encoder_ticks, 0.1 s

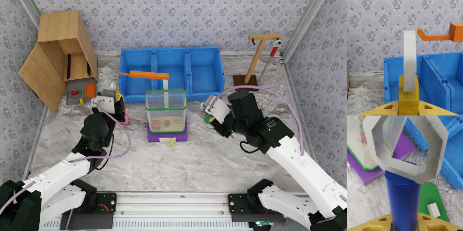R joints 32 57 55 -43 -2 -26, 244 -144 227, 57 41 -71, 76 -58 28, 16. L joints -28 58 19 38 -19 0, 328 200 237, 99 -13 -2, -13 -99 -1, 12. Camera -153 -5 943, 49 0 -87, 0 -100 0
2410,2691,2671,1558,2022,1753,16,1732,2709,2267,2480,1831,2047,12

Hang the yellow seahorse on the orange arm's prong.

2392,2675,2638,1602,2050,1715,0,1750,2751,2298,2533,1854,2045,6
